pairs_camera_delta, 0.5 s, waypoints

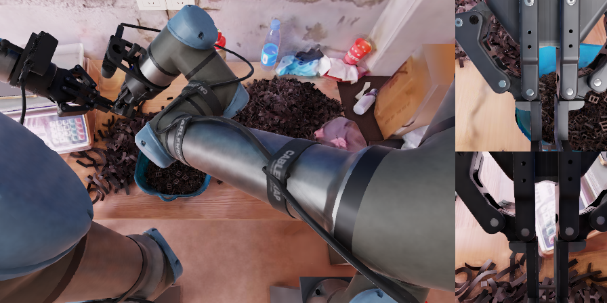R -266 -107 626, -71 31 63, 0 -90 45, 13. L -292 -111 619, 70 32 64, 0 90 -44, 14. Camera 750, 1 -44 -90

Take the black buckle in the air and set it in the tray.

R: position x=+7 y=-3 z=-8 rotation rx=-0.1 ry=+0.0 rz=+0.0 grip=+15 | L: position x=-8 y=-3 z=-7 rotation rx=-0.1 ry=+0.1 rz=+0.0 grip=-14
